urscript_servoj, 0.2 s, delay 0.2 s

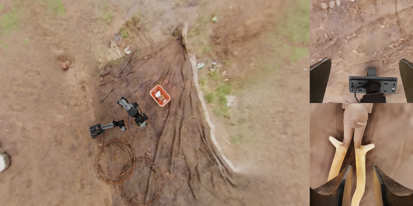R joints 75 123 57 -12 19 62, 117 21 13, 37 10 -92, 20 -98 -3, 26. L joints 12 86 111 -88 5 9, 277 358 426, 48 0 -88, 2 -100 1, 87. Camera 384 466 1497, -16 12 -98, 61 79 0
servoj([1.3069, 2.1508, 0.9889, -0.2068, 0.3359, 1.0779]) # right
rq_move(178) # right
servoj([0.2032, 1.5038, 1.9458, -1.5274, 0.0933, 0.1540]) # left
rq_move(0) # left

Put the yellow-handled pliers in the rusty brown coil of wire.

servoj([1.3003, 2.1785, 0.9973, -0.1913, 0.2962, 1.0520]) # right
rq_move(179) # right
